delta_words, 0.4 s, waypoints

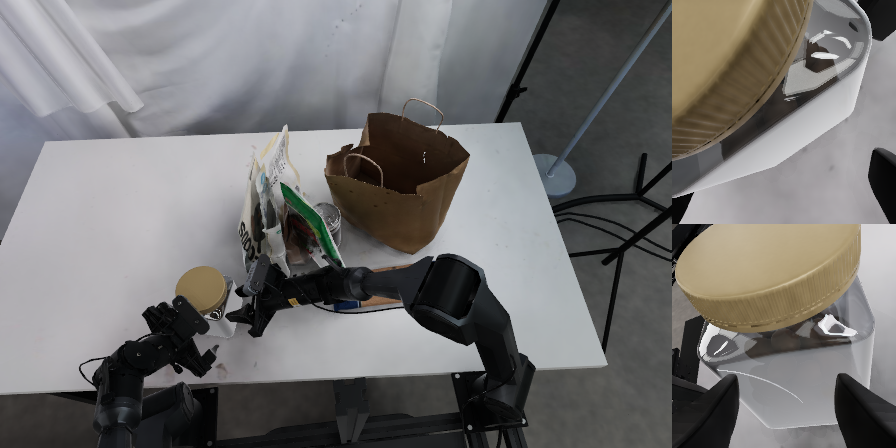R -218 798 284, -89 45 -1, 12 27 96, 53. L -306 823 235, 12 86 50, 70 28 -65, 100. Camera 905, -2 86 51, 100 2 0

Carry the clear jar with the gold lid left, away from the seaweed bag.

R left 11 up 2 near 10 tipnear 1 ccw 1 tipleft 2 close 1 L right 23 down 11 near 9 tipnear 1 cw 6 tipright 3
